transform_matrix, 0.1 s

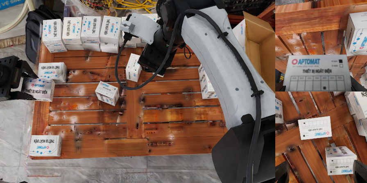R 396 -20 134, 7 30 -95, 96 -29 -2, 77. L 289 282 93, 4 -47 -88, 100 4 2, 51. Camera 100 -15 703, 32 3 -95, 10 -99 0
right matrix: 0.281 0.957 0.071 0.396 0.910 -0.289 0.296 -0.020 0.304 -0.018 -0.953 0.134; gripper: 0.077
left matrix: -0.022 0.999 0.040 0.289 0.884 0.038 -0.467 0.282 -0.468 0.025 -0.884 0.093; gripper: 0.051

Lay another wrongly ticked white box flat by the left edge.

right matrix: 0.241 0.969 0.051 0.393 0.919 -0.245 0.309 -0.007 0.312 -0.027 -0.950 0.127
left matrix: -0.044 0.996 0.072 0.293 0.844 0.076 -0.531 0.276 -0.535 0.038 -0.844 0.092; gripper: 0.010
